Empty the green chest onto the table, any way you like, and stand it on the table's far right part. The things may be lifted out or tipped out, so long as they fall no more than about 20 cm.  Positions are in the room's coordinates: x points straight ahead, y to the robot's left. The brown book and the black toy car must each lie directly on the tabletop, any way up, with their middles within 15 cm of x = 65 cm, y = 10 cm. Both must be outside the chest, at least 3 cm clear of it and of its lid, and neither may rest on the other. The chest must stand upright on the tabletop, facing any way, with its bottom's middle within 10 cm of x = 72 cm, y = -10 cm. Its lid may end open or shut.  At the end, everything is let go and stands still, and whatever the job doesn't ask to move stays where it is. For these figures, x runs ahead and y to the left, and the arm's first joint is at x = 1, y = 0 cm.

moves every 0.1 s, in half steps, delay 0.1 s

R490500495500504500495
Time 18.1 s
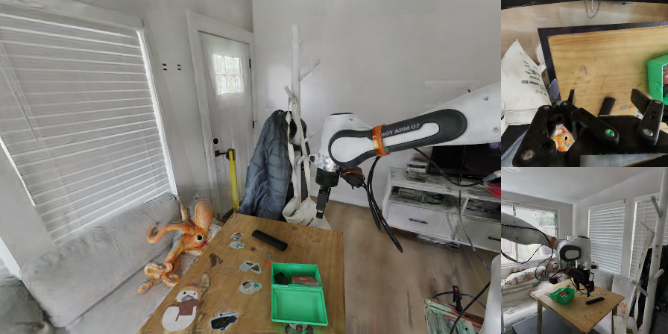C521 R557611406491600497458494409088e640523316

R484500490500508500495
R460500476503518500486
R438500464504528502490
R410502444510542505478
R392506430512552505486
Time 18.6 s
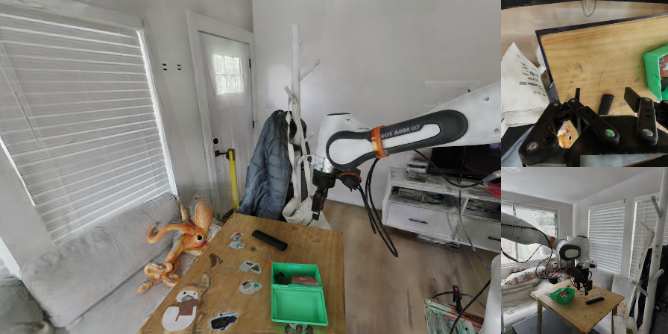C521 R551611403491600499450494414071e639523315

R383510414517562507476
R382512406519566507486
R388514404524570509480
R395516403528570510489
R407518404532570509488
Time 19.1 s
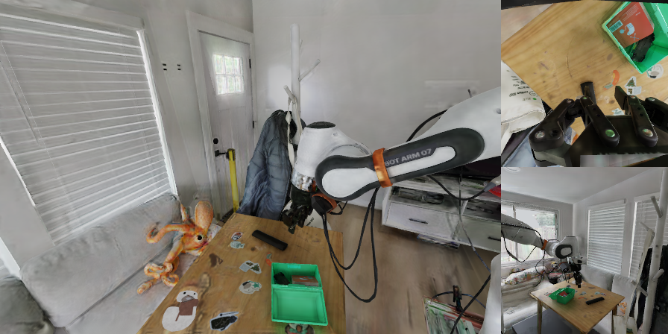C521 R529612386489599513421499439041e635523312

R415520404535570509500
R422522406538568507495
R426522410539568505500
R434518417540564502500
R438514421538562498500
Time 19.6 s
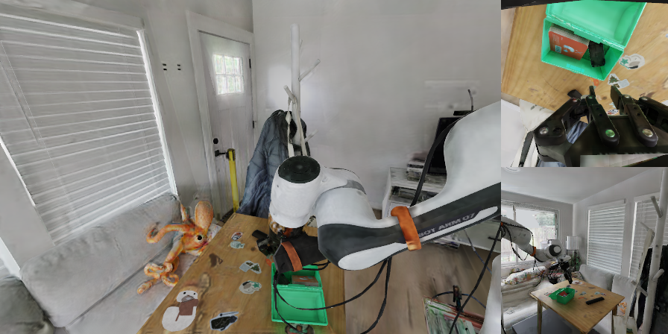C521 R513616364497592539403506478031e628523308

R444512437533554498500
R448510447529546496500
R457510466520536496500
R466508477513526497500
R475504490509516498500
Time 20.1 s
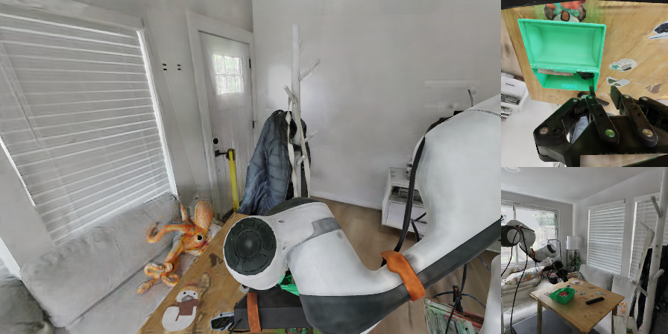C521 R507618351511583555401509507031e614525313

R486498499504510499500
R491494502504506499500
R497490503
R499490501
R500492500
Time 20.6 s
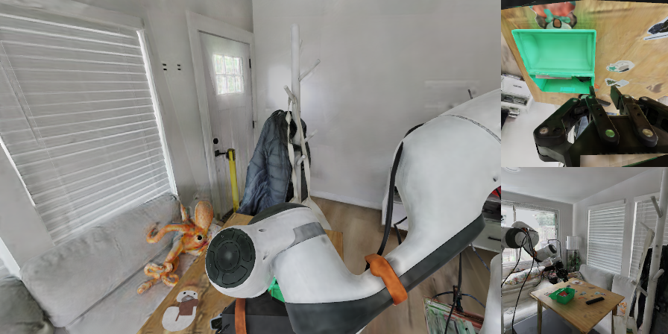C521 R504620350515582556401509513031e608526316

R499494499
hold
hold
hold
hold
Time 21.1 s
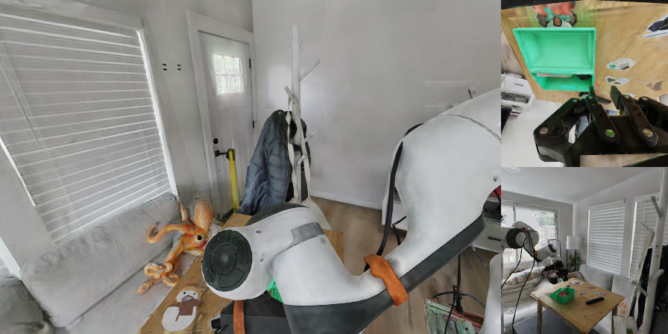C521 R504619349516581557401509514031e607526316

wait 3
R502506506
R506512510
R514526525500496500500
R522540537500494500500
R525554547499492501500
R527562551499490501500
